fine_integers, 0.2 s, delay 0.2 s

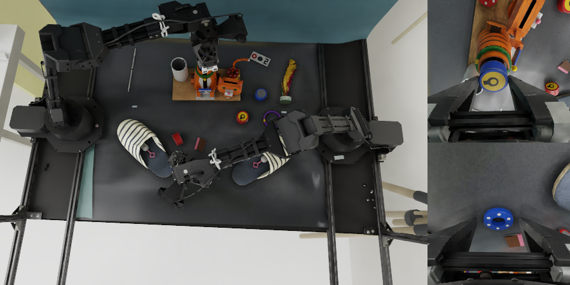R -134 32 15, 23 -13 -96, 50 87 0, 62. L 182 18 169, 0 1 -100, -96 -29 0, 41. Camera -269 -23 943, 23 0 -97, 4 -100 1
-13406,3231,1514,7436,27849,-970,6156,18180,1758,16922,-25250,18633,60,4107

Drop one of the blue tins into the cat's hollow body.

-13355,3155,1265,7412,27832,-1026,6262,18184,1778,16563,-25244,18626,86,2866
